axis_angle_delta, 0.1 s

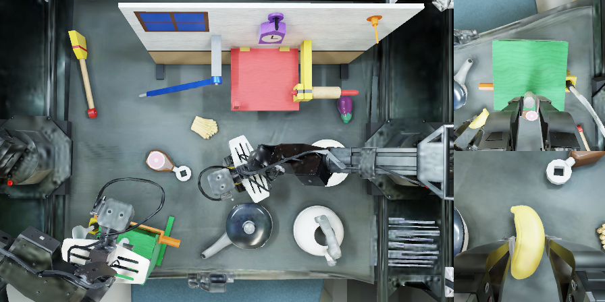R -40 -25 35, -19 45 -87, 92 39 0, 34. L -180 199 187, 5 -1 -100, 26 97 0, 16. Camera 1 2 868, 2 -2 -100, 1 -100 2

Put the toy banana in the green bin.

right position: -0.9 2.1 5.4; rotation: 0.93 0.14 0.33 2.7; gripper: 0.0
left position: -4.1 1.1 3.9; rotation: -0.24 -0.96 -0.12 7.9; gripper: 1.3
